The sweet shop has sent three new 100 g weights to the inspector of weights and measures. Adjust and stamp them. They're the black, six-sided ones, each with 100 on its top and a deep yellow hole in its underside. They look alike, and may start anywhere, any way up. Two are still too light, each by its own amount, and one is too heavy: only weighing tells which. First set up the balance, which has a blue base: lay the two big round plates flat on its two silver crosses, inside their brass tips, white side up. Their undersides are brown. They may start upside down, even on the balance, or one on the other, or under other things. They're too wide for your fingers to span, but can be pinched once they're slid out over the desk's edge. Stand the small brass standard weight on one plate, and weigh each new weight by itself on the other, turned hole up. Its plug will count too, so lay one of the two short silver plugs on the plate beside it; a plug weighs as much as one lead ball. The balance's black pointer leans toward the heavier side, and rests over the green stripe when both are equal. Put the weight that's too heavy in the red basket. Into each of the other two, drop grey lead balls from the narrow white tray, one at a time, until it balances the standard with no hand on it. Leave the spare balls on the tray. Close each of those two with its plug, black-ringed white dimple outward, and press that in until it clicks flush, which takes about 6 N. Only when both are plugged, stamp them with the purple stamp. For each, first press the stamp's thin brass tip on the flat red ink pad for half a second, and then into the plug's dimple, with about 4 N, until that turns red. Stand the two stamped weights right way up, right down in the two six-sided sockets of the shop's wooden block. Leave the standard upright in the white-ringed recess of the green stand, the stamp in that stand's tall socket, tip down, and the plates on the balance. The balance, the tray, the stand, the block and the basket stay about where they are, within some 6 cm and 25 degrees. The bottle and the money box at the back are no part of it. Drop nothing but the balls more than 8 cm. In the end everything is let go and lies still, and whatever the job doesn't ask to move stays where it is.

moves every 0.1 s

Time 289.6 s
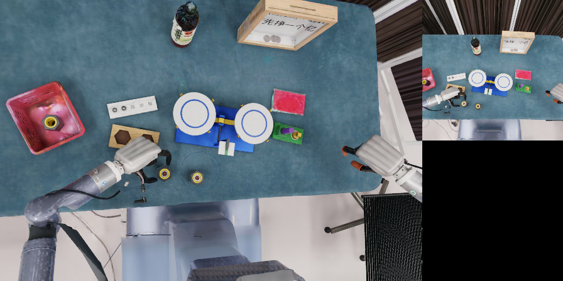C575 R657683248482596481428500570026e675583195 L518705239568551446562500579047e460635177

hold
hold
L504507497500499499500
L506513496
L505514495
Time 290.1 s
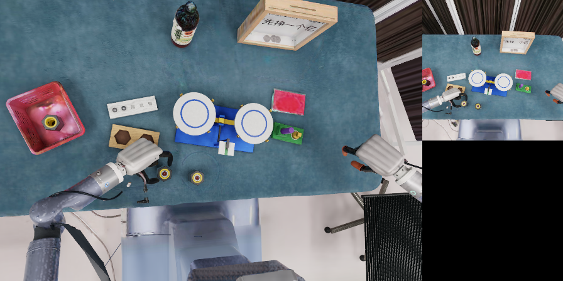C575 R657683248482596481428500570026e675583195 L519708238569550447561500579047e461637176

L503508497499499500489
L502503498499500500489
L501501499500500500460
L500501500500500500461
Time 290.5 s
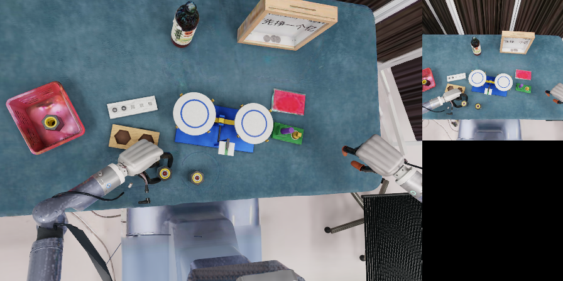C575 R657683248482596481428500570026e675583195 L520709237569550447561500579040e462638176

L500501500500500500465
L500501500500500500465
L500500500500500500465
L499490500
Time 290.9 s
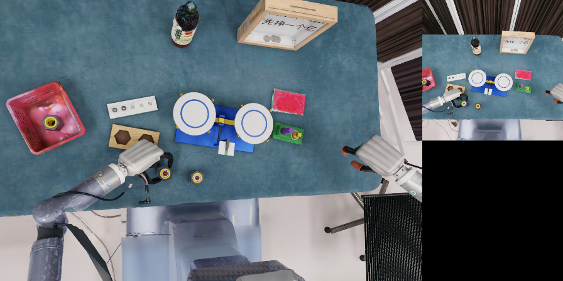C575 R657683248482596481428500570026e675583195 L520709237569549447561500579040e462638176

L499481500
L499486500
L499496500
hold
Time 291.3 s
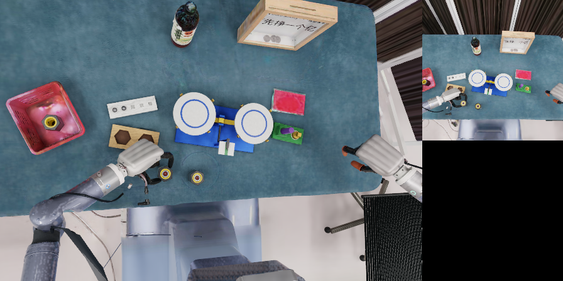C575 R657683248482596481428500570026e675583195 L520705237569550447561500579040e459635174

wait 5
L499498499502501504490
L498497499504503507490
L495497499506505511490
L493498499508506515490
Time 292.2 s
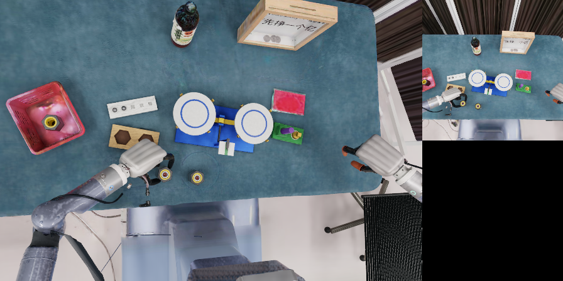C575 R657683248482596481428500570026e675583195 L519703237559561447565503576040e456630173

L492498499509506516490
L491500498509506517490
L492501498509506517490
L492502499510507516490
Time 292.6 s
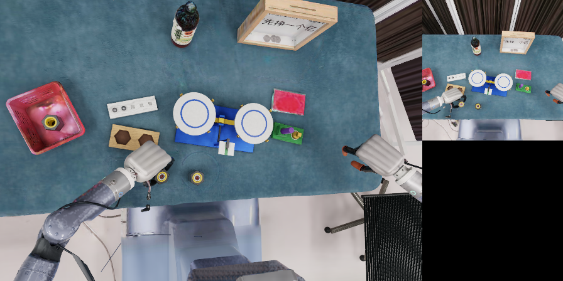C575 R657683248482596481428500570026e675583195 L517703236538579451570510570040e451620173

L492502500510507516490
L493502500510506517490
L493502500510506517490
L492502500510507516490
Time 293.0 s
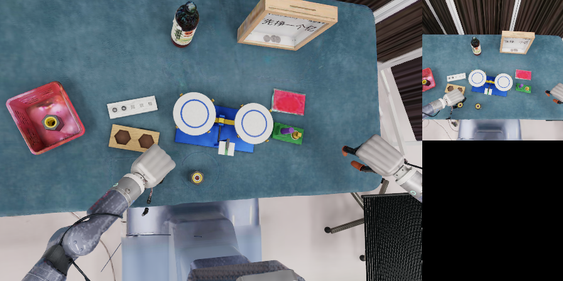C575 R657683248482596481428500570026e675583195 L514704235513591460573518566040e450610179

L492502500510507516490
L493502500510507517490
L493502500510507517490
L493502500509506516490
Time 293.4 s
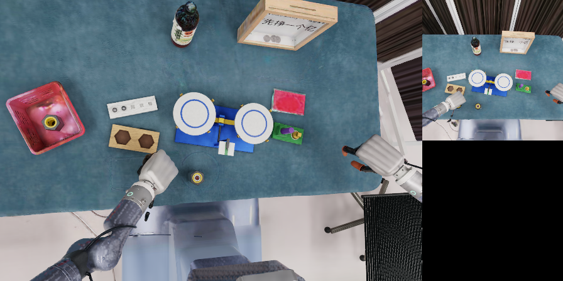C575 R657683248482596481428500570026e675583195 L511705234487595472574528561040e454599193

L493502500509506516490
L494503500509506516490
L496505498509506515490
L496505498509506515490
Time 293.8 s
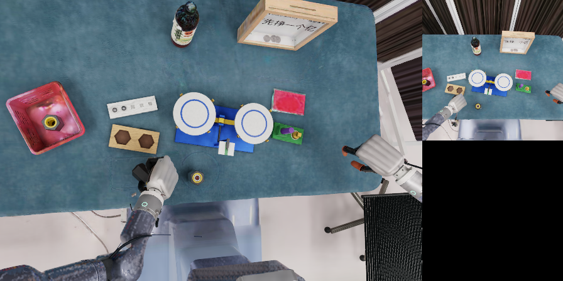C575 R657683248482596481428500570026e675583195 L508706234462592487572538558040e462601204

L496505496509506515490e524522521
L496505495509506515490e525528518
L496505493508506515490
L497505492508505514490
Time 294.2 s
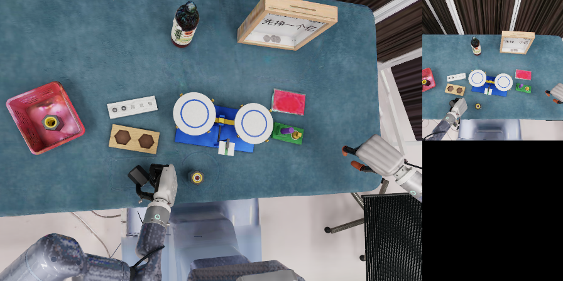C575 R657683248482596481428500570026e675583195 L506708231441581502567548557040e471612210

L499508494505503509490
L500509497502501504490
L498507500502501503490
L499505500502501502490
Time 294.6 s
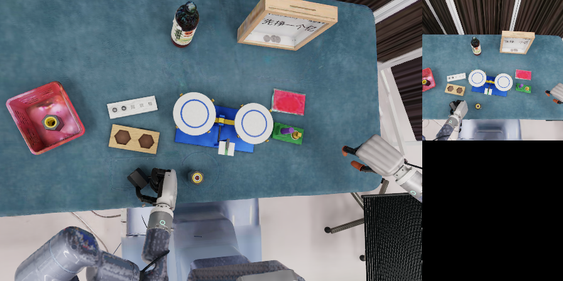C575 R657683248482596481428500570026e675583195 L506712229436576506565551557040e475620211

L500505501
L500506501
L500507501
L501504501500500500514
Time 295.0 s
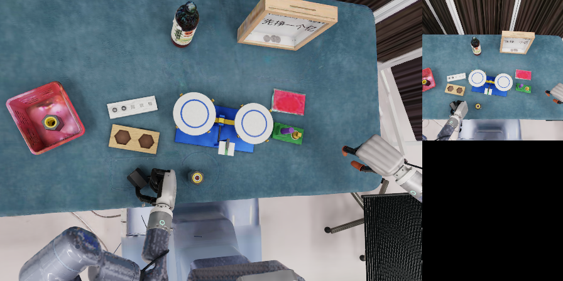C575 R657683248482596481428500570026e675583195 L506714229435576506565551557040e475622210

L501501501501500500505
hold
L500499502
L500499502
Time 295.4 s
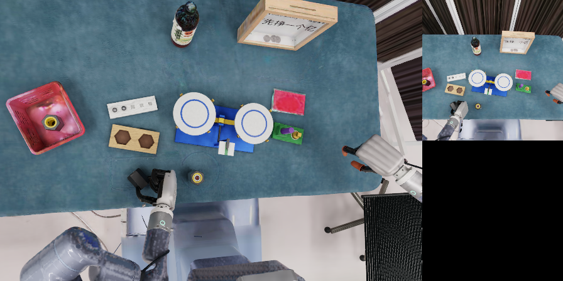C575 R657683248482596481428500570026e675583195 L506714229435576507565550557040e475623210

L500499502
L500499502500501500513
L500499501500501500513
L500499500500500500508
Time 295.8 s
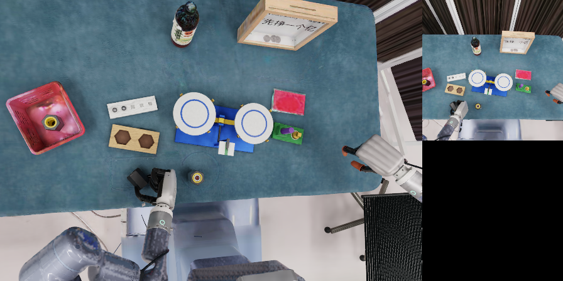C575 R657683248482596481428500570026e675583195 L506714230435576507565550557046e475622210

hold
hold
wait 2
L499499501495496496506
L498498503490493492506
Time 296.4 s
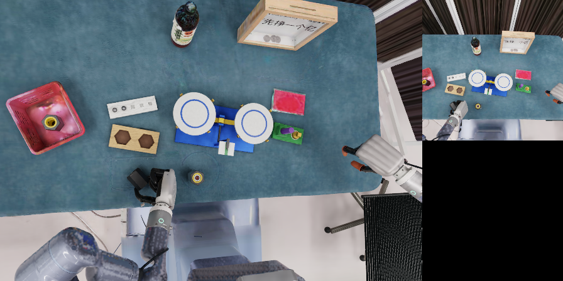C575 R657683248482596481428500570027e675583195 L506714229439579500565550557049e474618210

L497497506489492491505
L497498505489492491500
L497498506489492491500
L496498507489492492500
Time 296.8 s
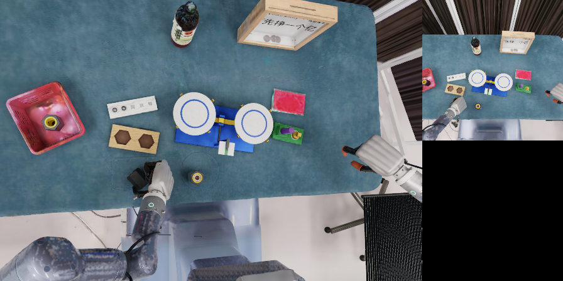C575 R657683248482596481428500570027e675583195 L505714230452585479565550556050e469604211

L496498506489492492500
L496498506489491491500
L496499506489491491500
L496499505489492491500
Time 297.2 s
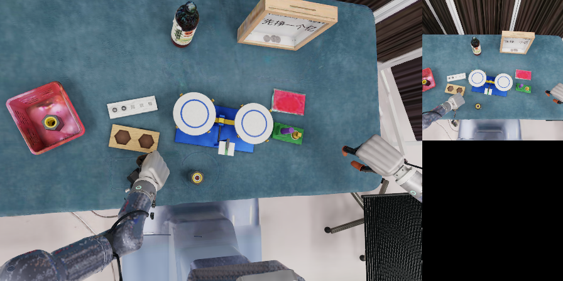C575 R657683248482596481428500570027e675583195 L504713232468586460565551556050e466596208

L496499504489492490500
L496499505489491491500
L496500505489491491500
L497500505489492490500
